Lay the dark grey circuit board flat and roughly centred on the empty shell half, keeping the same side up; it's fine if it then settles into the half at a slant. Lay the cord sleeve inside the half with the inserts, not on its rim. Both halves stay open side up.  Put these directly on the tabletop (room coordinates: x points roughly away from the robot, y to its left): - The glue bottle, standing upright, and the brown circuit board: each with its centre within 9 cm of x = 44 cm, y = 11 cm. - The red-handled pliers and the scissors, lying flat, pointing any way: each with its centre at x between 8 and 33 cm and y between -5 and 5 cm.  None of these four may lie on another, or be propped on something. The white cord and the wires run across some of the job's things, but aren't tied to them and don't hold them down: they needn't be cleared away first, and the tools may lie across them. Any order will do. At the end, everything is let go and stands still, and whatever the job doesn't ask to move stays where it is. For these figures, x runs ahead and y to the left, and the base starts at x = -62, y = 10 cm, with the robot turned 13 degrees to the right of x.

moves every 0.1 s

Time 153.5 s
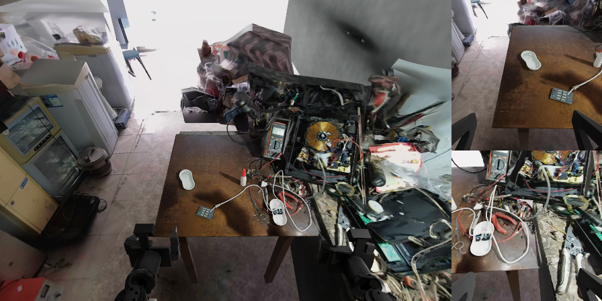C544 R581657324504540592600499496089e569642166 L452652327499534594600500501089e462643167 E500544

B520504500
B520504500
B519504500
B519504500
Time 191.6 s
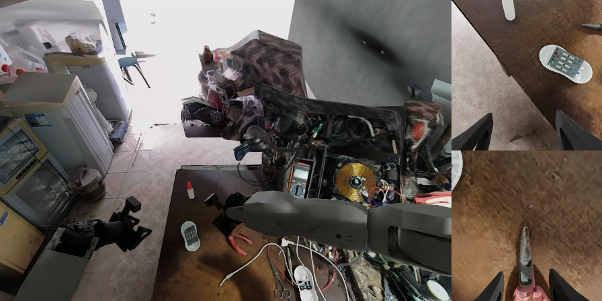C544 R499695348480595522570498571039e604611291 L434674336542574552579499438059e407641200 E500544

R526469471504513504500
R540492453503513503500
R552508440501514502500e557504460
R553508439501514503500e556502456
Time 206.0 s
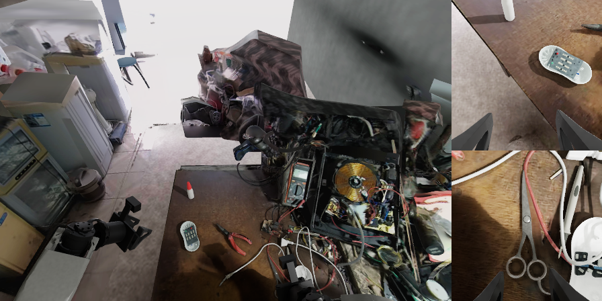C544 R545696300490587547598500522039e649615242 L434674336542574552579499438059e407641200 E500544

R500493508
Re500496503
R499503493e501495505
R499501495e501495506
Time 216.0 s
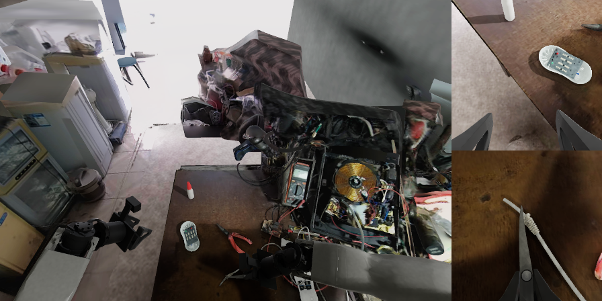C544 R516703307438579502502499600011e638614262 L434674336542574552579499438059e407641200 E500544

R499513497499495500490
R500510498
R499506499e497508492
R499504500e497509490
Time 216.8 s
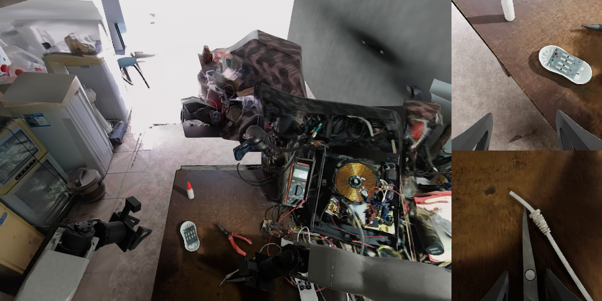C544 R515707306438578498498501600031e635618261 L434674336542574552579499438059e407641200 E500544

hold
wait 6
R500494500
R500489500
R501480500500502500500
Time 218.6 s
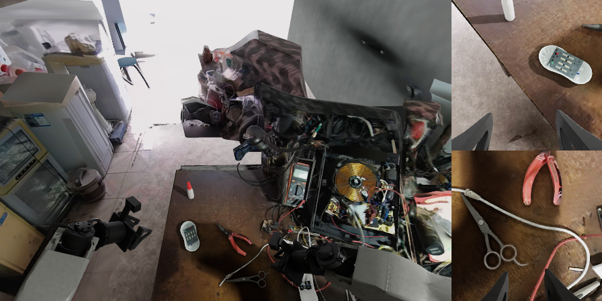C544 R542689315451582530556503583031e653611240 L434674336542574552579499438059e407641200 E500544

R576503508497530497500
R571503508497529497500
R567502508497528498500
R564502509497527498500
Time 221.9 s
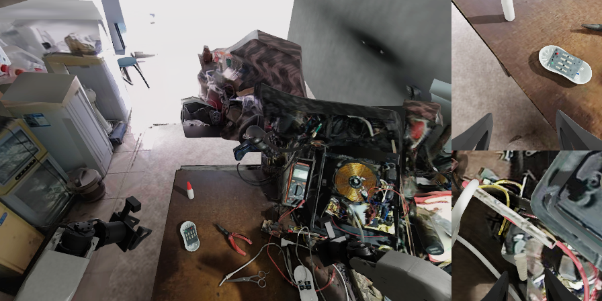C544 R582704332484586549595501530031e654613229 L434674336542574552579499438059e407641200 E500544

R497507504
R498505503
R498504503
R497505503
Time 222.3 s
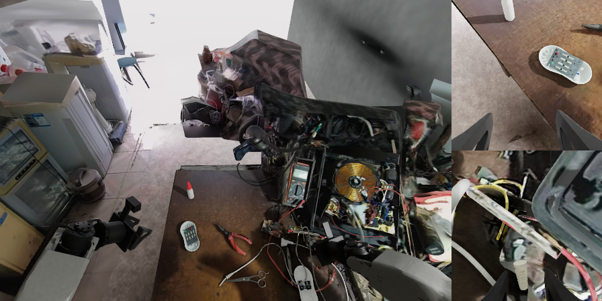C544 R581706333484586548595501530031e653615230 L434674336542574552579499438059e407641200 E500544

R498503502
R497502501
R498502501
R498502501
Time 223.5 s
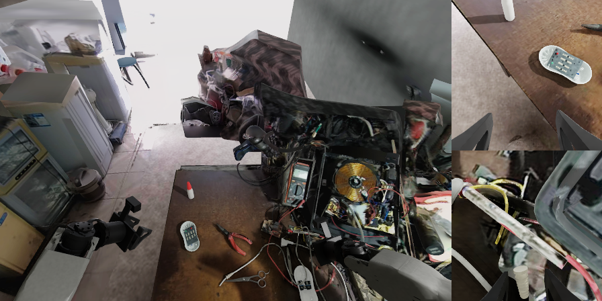C544 R581708334484586548595501531029e652616230 L434674336542574552579499438059e407641200 E500544

R496499499500499500490
R498499499500500499473
R500498500500501499479
R503498501500501499491
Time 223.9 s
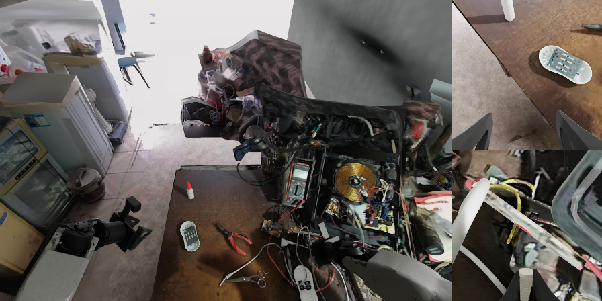C544 R579708333483586547595501532011e651617231 L434674336542574552579499438059e407641200 E500544

R503499501500501499490
R503499501500501499490
R506488495
R507477488
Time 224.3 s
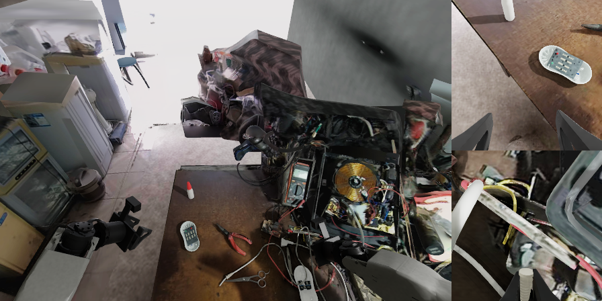C544 R579706333484586548595500531011e652615230 L434674336542574552579499438059e407641200 E500544

R506465477
R508458470
R496474458
R484490451
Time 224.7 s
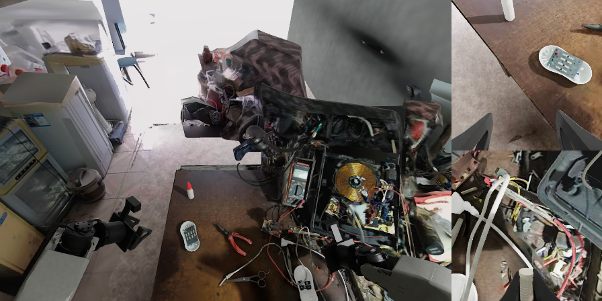C544 R581693325486586550595498531011e659607225 L434674336542574552579499438059e407641200 E500544

R473501447
R467506444498498502490e498506476
R471504450e496508476
R472504452
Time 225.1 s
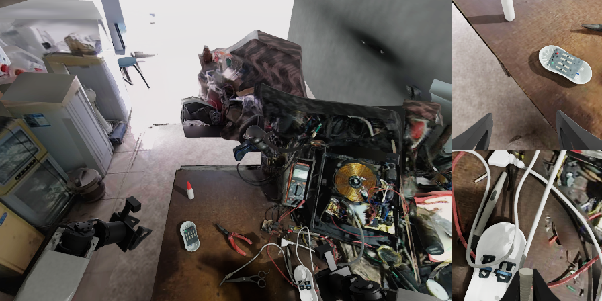C544 R571696304485586549595499531011e659609217 L434674336542574552579499438059e407641200 E500544

R476503459
R481501470
R492499486
R497497496
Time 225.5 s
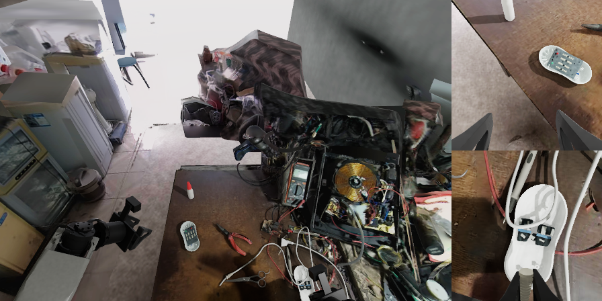C544 R564698292484587546595500532011e658611212 L434674336542574552579499438059e407641200 E500544

R500496501
R500496501
R500496501
R500496500
R500497500
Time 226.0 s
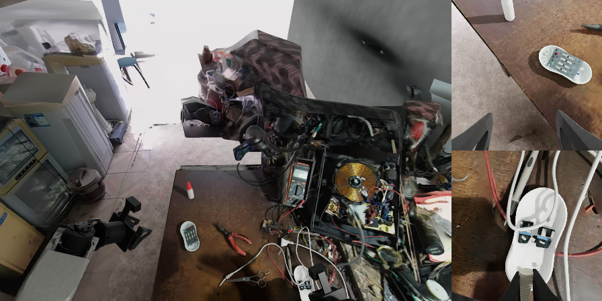C544 R564697293484587547595500532011e658611212 L434674336542574552579499438059e407641200 E500544

hold
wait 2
R500508503
R500517505
R500519504
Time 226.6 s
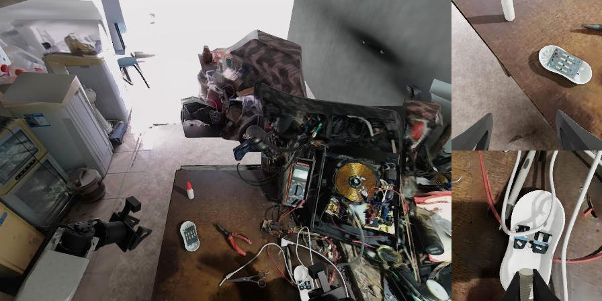C544 R565700295485586548595499532011e657612213 L434674336542574552579499438059e407641200 E500544

R499518502
R499513500
R499509500
R499506500
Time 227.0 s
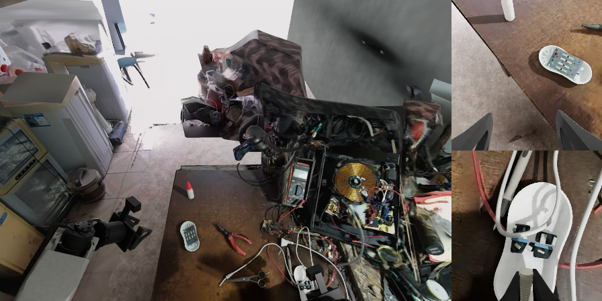C544 R565705295485586548595500531011e655614212 L434674336542574552579499438059e407641200 E500544

R499505500e496504495
R499502499500500501514e497503495
R499501498500500501512
R498502495499500500510
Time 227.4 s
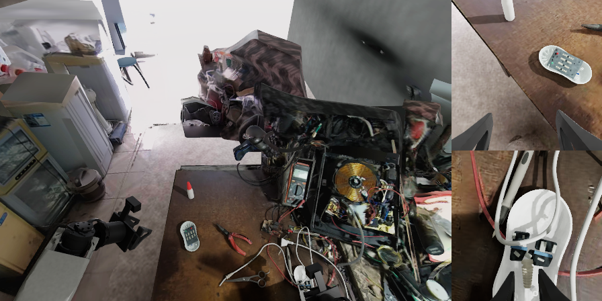C544 R564705296484586549595500531021e654616212 L434674336542574552579499438059e407641200 E500544

R499502496
R500501497
R500500498
hold
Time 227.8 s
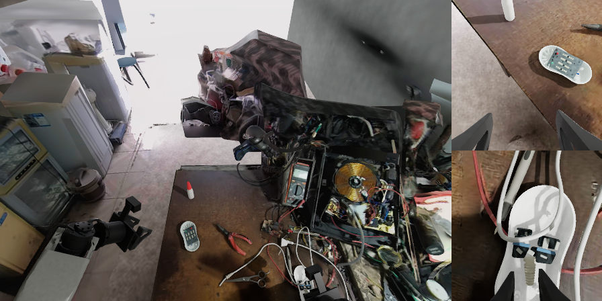C544 R564706296484586549595500531021e654616211 L434674336542574552579499438059e407641200 E500544

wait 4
R500494500
R500489500
R500480500500499500500
R499473500500497500500
R499462510498490498514
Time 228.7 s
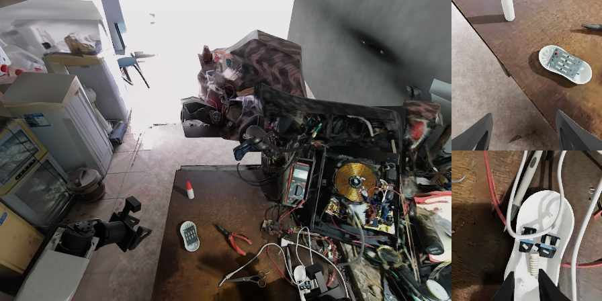C544 R563701295483586548594501533021e656614212 L434674336542574552579499438059e407641200 E500544

R498456519496483496514
R492465546497479496519
R489479566499479496512
R485491575498478495518e479512561
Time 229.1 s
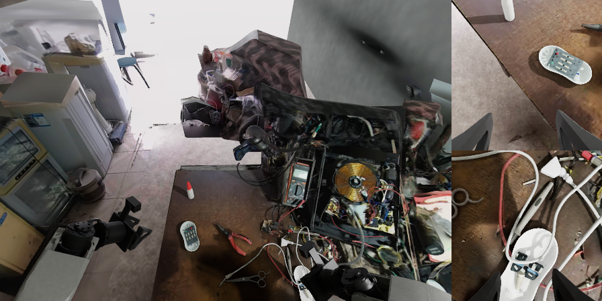C544 R561690306477590537583499556047e657610223 L434674336542574552579499438059e407641200 E500544

R480492579496476495513e475508575
R478490590495472494519e472498592
R479489602494469492512e468487608
R477487614494465491518e461476624
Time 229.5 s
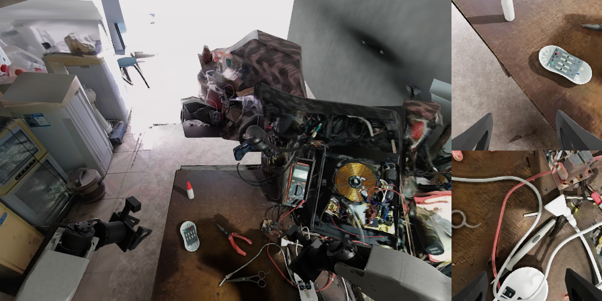C544 R556692318472591530573500569070e653613236 L434674336542574552579499438059e407641200 E500544

R475487624493461490512e452465638
R476497615492461489507e449463634
R477506607492461488500e446462630
R483503596493465488500e451463616
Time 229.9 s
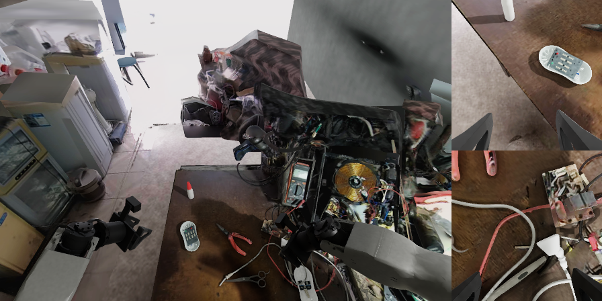C544 R552694328469592524563501578079e648612248 L434674336542574552579499438059e407641200 E500544

R488500586494470489500e457464602
R493496575496475489500e463466587
R497492565497479490500e469469572
R500490554498484492500e475472558
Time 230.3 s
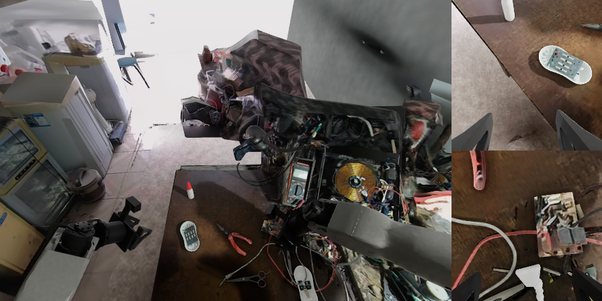C544 R549697340470594514548503588079e641608264 L434674336542574552579499438059e407641200 E500544

R501489544499489494500e481477543
R501488532501493496500e488483528
R500488520502497498500
R498492508
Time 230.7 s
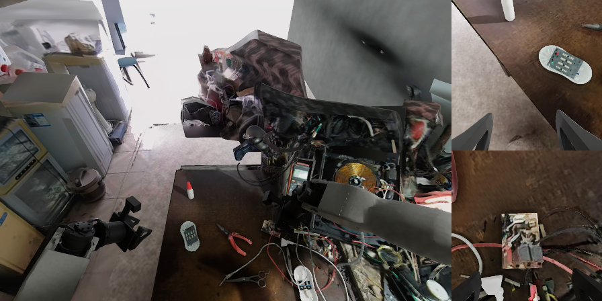C544 R549693351473596512541500591079e637604274 L434674336542574552579499438059e407641200 E500544

hold
R499500498
R500498499
R500498500
R500498500
R499498500
R500498500
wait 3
R496509500
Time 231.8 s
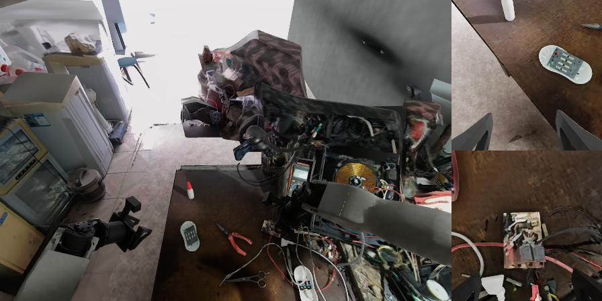C544 R549694350473596512540500591079e637604274 L434674336542574552579499438059e407641200 E500544

R493521500500499500500
R492527499
R490527498499498500500
R491520500
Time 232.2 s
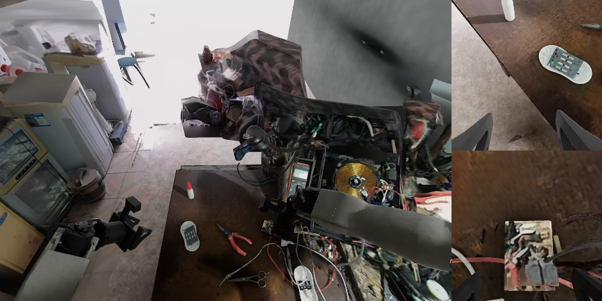C544 R546703349473596511539501592079e633607275 L434674336542574552579499438059e407641200 E500544

R495514503
R496509502
R497507502
R498505501e497497504
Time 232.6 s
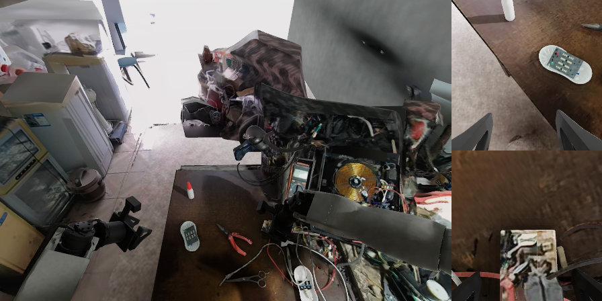C544 R545708350473596510538501592079e630609276 L434674336542574552579499438059e407641200 E500544

R498504501e498496504
R499501501500500500460
R499499502501500500460
R500499501501501500460
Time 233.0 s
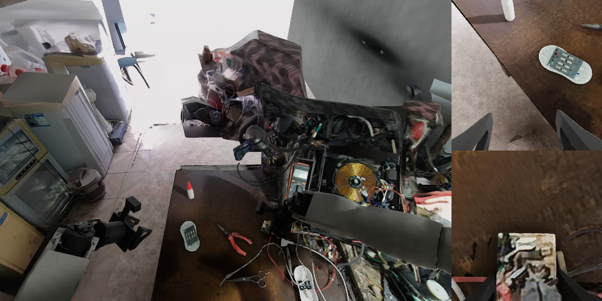C544 R545708350473596510538501593050e629609277 L434674336542574552579499438059e407641200 E500544

R500499500500501500460
R501500501500500500460
R501500500500500500460
R501488501
R500478501
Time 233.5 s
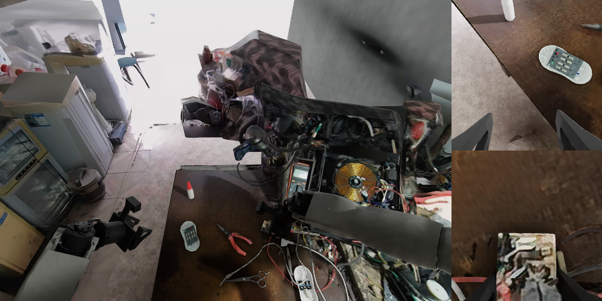C544 R544708350473596510538501593050e630609277 L434674336542574552579499438059e407641200 E500544

R501472501
R501470502
R502479504
R501489502
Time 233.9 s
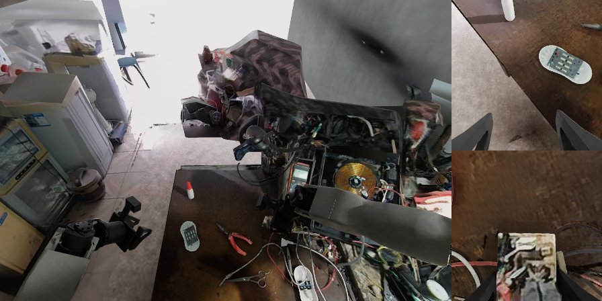C544 R545700351473596512538499592050e633606277 L434674336542574552579499438059e407641200 E500544

R500496500
R499498498
R499498498
R500498498
R500498499
R499498499
R500498500
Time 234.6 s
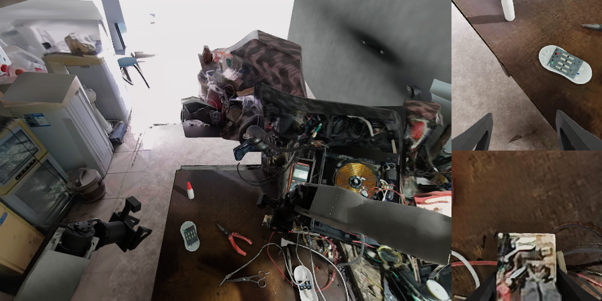C544 R545699351473596511538500592050e632605277 L434674336542574552579499438059e407641200 E500544

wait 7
R488495504
R476491508500498500490
R459490514501496500490
R445487519501494501490
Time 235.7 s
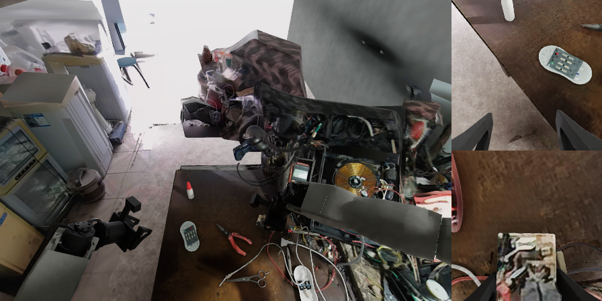C544 R536698353473596509536502593050e626606281 L434674336542574552579499438059e407641200 E500544

R439490522501494501490
R441495523501494500490
R444500522501495499490
R443501520501495500490
